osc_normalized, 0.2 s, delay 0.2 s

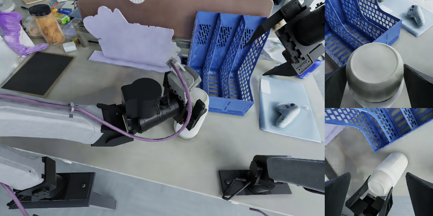R 246 -266 297, 54 12 -83, -63 -59 -50, 87. L 195 -113 182, 54 -83 -11, -84 -55 0, 82. Camera -85 -5 555, 56 -3 -83, -3 -100 2

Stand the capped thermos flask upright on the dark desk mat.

[0.003, -0.004, 0.000, 0.000, 0.000, 0.000, -1.00, -0.001, 0.001, 0.033, 0.044, 0.015, 0.000, 0.06]
